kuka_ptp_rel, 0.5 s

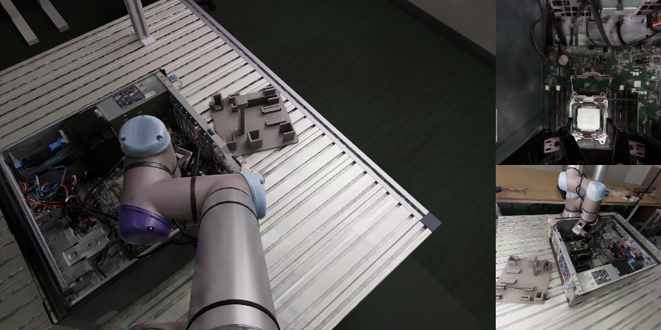R joints 57 -102 143 -131 -90 57, 333 -57 64, 0 1 -100, 100 0 0, 52. Camera -10 5 824, 38 -31 -87, -62 -79 1

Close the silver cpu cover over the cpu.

PTP_REL {A1 0.04, A2 0.10, A3 -0.05, A4 -0.05, A5 0.00, A6 0.04}
